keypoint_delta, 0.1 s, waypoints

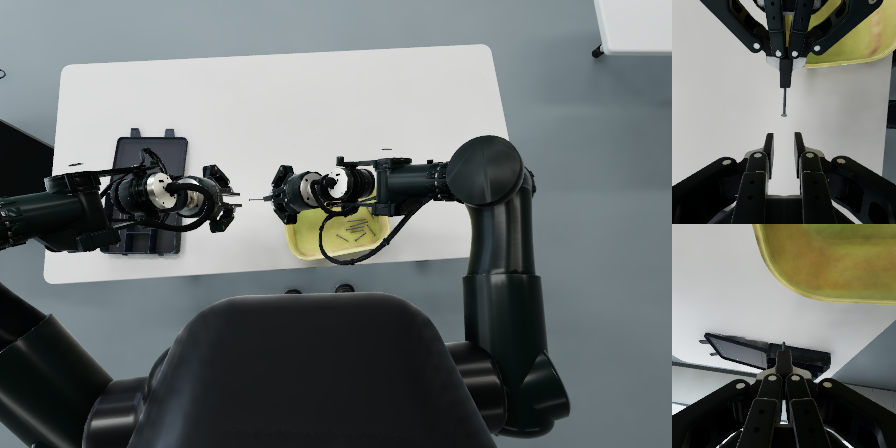R -151 814 190, -67 74 6, 7 15 -99, 2. L -220 776 177, 24 95 18, 12 15 -98, 21. Camera 935, 0 99 16, 100 0 0

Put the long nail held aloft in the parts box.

R496499502496499496496497504 L510496505499501493501499503
